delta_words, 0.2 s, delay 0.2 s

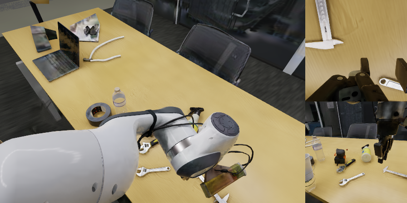R 143 687 249, -6 100 1, -89 -5 -45, 32. Camera 805, 0 75 67, 100 0 0

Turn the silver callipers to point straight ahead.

R right 68 down 18 near 21 tipnear 1 ccw 3 tipright 3 close 1
